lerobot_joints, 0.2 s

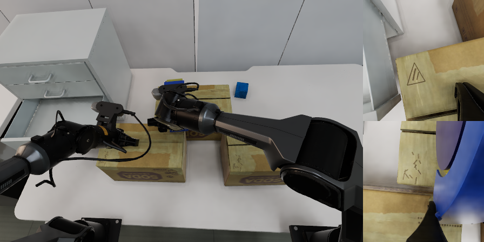R joints 57 122 -98 -24 59 64, 311 69 179, 40 3 -92, 9 -100 0, 58. L joints -20 76 -33 4 25 -4, 270 241 168, 45 -9 -89, -21 -98 -1, 0. Camera -11 9 705, 53 8 -84, 3 -100 -8
{"right_j1.pos": 56.7, "right_j2.pos": 122.1, "right_j3.pos": -98.0, "right_j4.pos": -24.2, "right_j5.pos": 59.0, "right_j6.pos": 63.8, "right_grip.pos": 58, "left_j1.pos": -19.5, "left_j2.pos": 76.3, "left_j3.pos": -32.6, "left_j4.pos": 3.7, "left_j5.pos": 25.3, "left_j6.pos": -3.8, "left_grip.pos": 0}

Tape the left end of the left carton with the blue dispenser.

{"right_j1.pos": 54.3, "right_j2.pos": 124.1, "right_j3.pos": -101.4, "right_j4.pos": -22.7, "right_j5.pos": 59.1, "right_j6.pos": 60.4, "right_grip.pos": 18, "left_j1.pos": -19.5, "left_j2.pos": 76.5, "left_j3.pos": -32.8, "left_j4.pos": 3.7, "left_j5.pos": 26.4, "left_j6.pos": -3.4, "left_grip.pos": 0}
